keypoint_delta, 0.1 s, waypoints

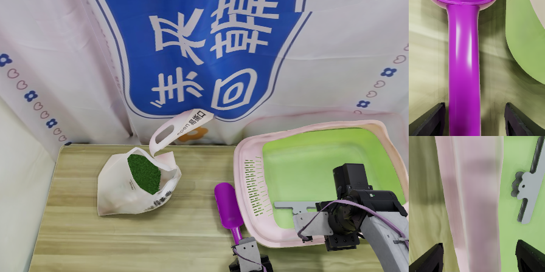R 305 816 152, 0 100 1, -9 -1 100, 59. L 114 917 91, -4 80 59, 96 -13 23, 50. Camera 943, 0 89 46, 100 0 0

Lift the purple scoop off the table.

R500504498498500530503500472 L493509505455507487535495507
